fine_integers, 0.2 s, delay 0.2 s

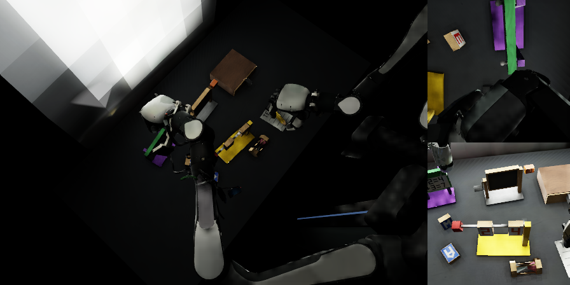R 296 -103 86, -2 71 -70, 100 2 -1, 45, tips -47 -108 67, -48 -37 73, -30 -74 2, -42 -74 -12, -52 -71 -29. L 550 172 167, 1 -13 -99, 100 9 0, 31, tips 11 -97 78, 11 -41 79, 18 -73 14, 36 -72 6, 55 -70 -2. Camera 239 317 1011, 19 -21 -96, -76 -65 0
29621,-10346,8605,-17335,-17721,-7158,4548,-4747,-10764,6727,-4770,-3656,7271,-2988,-7436,220,-4161,-7365,-1154,-5215,-7132,-2939,54964,17233,16701,20495,22488,-1298,3077,1054,-9748,7789,1115,-4086,7896,1841,-7300,1449,3637,-7230,560,5525,-7040,-184

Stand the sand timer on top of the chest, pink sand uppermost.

29605,-10328,8592,-17324,-17716,-7172,5261,-4750,-10734,6723,-4772,-3686,7263,-2989,-7436,220,-4161,-7365,-1154,-5215,-7132,-2939,55541,21387,17320,20386,23333,-535,3827,1066,-9680,7774,1122,-4145,7880,1841,-7300,1448,3635,-7230,557,5525,-7040,-184
